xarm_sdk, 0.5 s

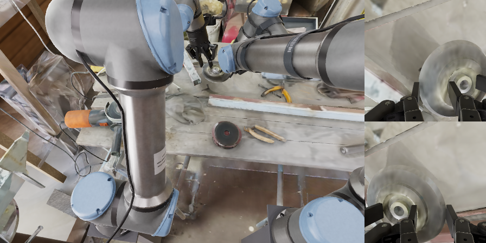R 572 -50 107, 10 28 -95, -33 -89 -30, 39. L 604 39 114, -11 -28 -95, -33 -90 30, 39. Camera -114 9 764, 54 12 -83, 13 -99 -6
right.set_servo_cartesian([571.7, -49.7, 107.4, -162.5, 0.0, -20.2])
right.set_gripper_position(379)
left.set_servo_cartesian([604.0, 39.5, 113.8, 162.6, 0.3, -20.3])
left.set_gripper_position(379)

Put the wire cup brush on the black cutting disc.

right.set_servo_cartesian([541.6, -53.6, 110.7, -162.0, -0.2, -20.0])
right.set_gripper_position(381)
left.set_servo_cartesian([572.3, 29.0, 113.0, 162.1, 0.4, -20.3])
left.set_gripper_position(381)
